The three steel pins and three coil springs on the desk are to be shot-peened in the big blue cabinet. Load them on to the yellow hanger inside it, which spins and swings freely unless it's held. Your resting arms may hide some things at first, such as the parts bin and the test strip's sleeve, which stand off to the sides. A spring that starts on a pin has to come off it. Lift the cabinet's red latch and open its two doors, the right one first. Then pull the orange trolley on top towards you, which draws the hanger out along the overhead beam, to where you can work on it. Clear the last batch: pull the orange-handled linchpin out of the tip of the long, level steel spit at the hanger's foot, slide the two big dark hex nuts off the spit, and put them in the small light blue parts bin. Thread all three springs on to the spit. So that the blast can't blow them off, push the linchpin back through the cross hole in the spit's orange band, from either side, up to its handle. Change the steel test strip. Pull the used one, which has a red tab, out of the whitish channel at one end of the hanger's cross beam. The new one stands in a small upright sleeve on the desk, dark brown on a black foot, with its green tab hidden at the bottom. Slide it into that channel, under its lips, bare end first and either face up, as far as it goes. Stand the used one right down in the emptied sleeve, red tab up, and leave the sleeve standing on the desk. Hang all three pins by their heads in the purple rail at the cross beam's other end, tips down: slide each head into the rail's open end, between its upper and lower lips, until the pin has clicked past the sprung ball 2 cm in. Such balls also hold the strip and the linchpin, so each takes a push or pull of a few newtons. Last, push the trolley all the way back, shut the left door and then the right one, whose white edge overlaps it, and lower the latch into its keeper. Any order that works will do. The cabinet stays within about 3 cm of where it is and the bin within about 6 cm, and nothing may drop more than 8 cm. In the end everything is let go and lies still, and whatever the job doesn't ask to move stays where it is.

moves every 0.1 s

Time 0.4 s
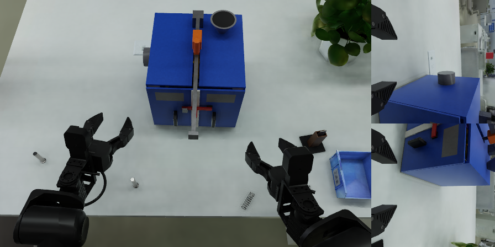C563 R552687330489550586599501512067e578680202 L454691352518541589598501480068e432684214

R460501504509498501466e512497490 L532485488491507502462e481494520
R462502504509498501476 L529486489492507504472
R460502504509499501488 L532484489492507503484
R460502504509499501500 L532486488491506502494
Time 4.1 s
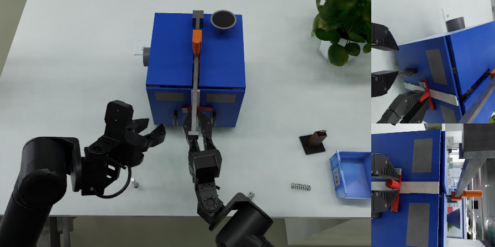C563 R508684351485507599599499515018e575679223 L480681340529567568592500460035e411667244

hold
hold
R499500500500500500507
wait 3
R501492500
R503483500
R508477500
R513472501
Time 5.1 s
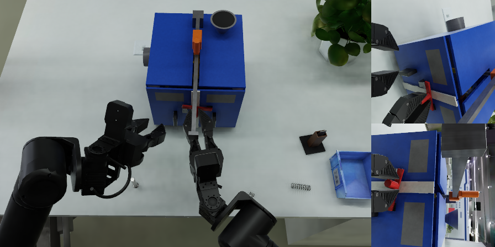C563 R509680350484509598599499516019e578678223 L480681340529567568592500460035e411667244

R519476502e520494504
R524482502e523493503
R527491502
R530497501500501499500
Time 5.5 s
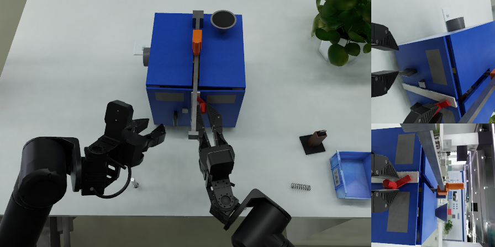C563 R515674349483507598599500517019e586676223 L480681340529567568592500460035e411667244

R528500493500494499504
R521502483500486499500
R520501479500483499500
R522501480500483498500
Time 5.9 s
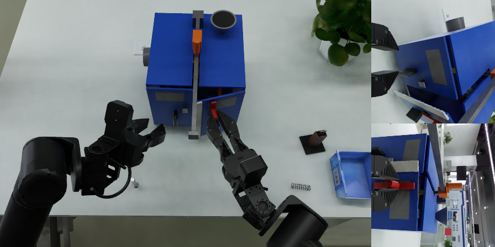C563 R522674343463507592593500538016e601670217 L480681340529567568592500460035e411667244

R517501489500490498500
R516501493500492499500
R515501492500490500500e520485491
R517501493500490499500
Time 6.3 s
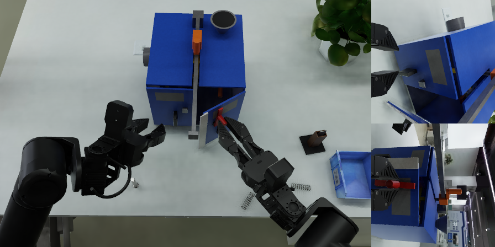C563 R526674338448507585585500552015e612663214 L480681340529567568592500460035e411667244

R513501496500494499500
R512501498500495499500
R511501499500495500500
R512501499500495499500
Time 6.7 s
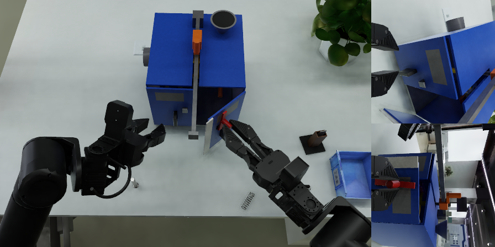C563 R529674336441507580581500559015e616659213 L480681340529567568592500460035e411667244

R512501500500495499500
R512501500500495499500
R511501500500495500500
R509501501
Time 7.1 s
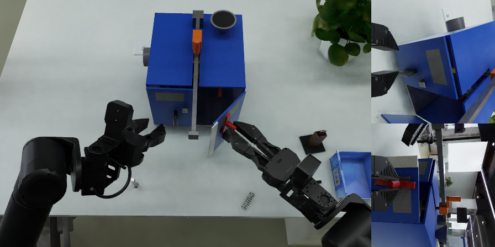C563 R531674335433507574574499567016e619656213 L480681340529567568592500460035e411667244

R506501503
R505501503
R505501503
R505501503
R504501503
R504501503
R504501503
R504501503500502499525
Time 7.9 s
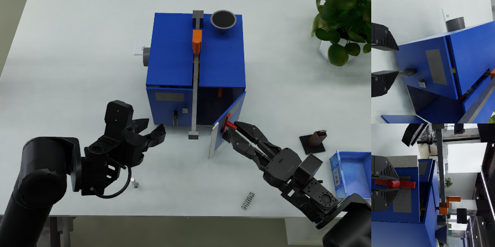C563 R532674335434507574575499567018e619656213 L480681340529567568592500460035e411667244

R504501503500502499525
R500500500500500500520
R499499499500499500508
R498499499
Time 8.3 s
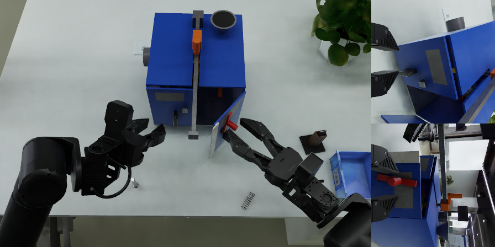C563 R533674336435508575575499566040e620655213 L480681340529567568592500460035e411667244

R498498499
R498498498
R498498498
R498498499
R497498499
R508497485500500501467
R518497472500501500467
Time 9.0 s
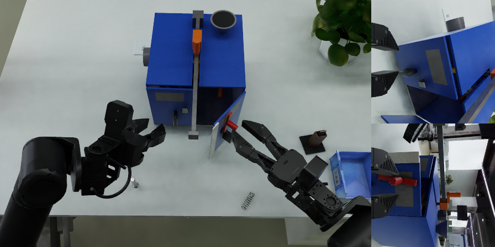C563 R536674333435508576576499565024e620655211 L480681340529567568592500460035e411667244

R499511469498512499475 Le488492500
R475523472497521499492 Le485490500
R454526469496522501500
R454524474497524502500
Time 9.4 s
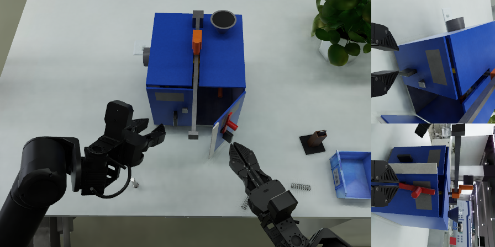C563 R531683324463512592593497537005e612662203 L480681340529567568592500460035e407664245

R454516484498524503500e426553485
R454511494498524503500 Le493495500
R460505505500524503500 Le492494500
R461503510500523502500
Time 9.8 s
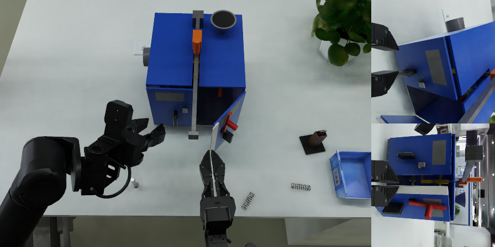C563 R517688323500513599600498501005e582679202 L480681340529567568592500460035e406663245

R478504522500516502500
R492503531500510502500e470503533
R514503531501507500500e497499532 L512504504498493500500
R517499526502503500500 L524508509495486501500
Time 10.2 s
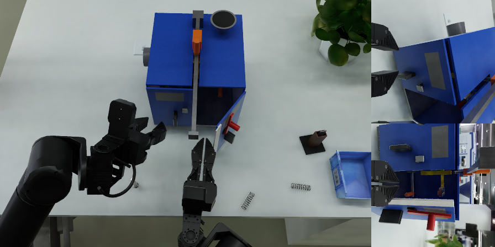C563 R515691333513514598599500487005e569682211 L480682342525568569594501465035e408664246

R530499502 L536512509493487500500
R539497482 L532511511494487501500e544506520
R544498476500497500500e553489479 L522514513496491501500
R546499481500494500500e559483481 L516518514498496500500
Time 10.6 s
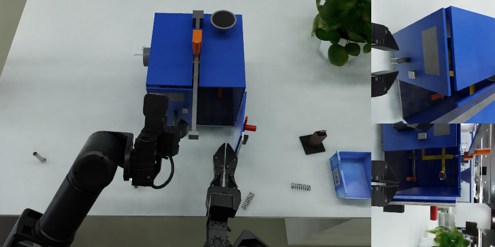C563 R532691328512513598599499488004e585678206 L493687346511574567599500483035e426668253

R549496492501488500500 L506520517
R549497498500484500500 L506521516
R549496507501485499500 L502512510
R543496512501485499500 L501504503
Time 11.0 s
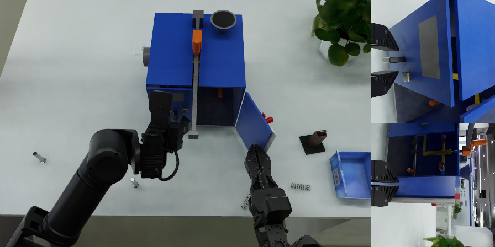C563 R550691329490513599599501510004e609666201 L494694352510574566599500484035e428667255

R536498515500487499500 Le495496503
R531498516500489498500 Le495496503
R524498517501490499500e515485505 L500500500500500500473
R524498520501490500500e510489507 L501500499500500500473
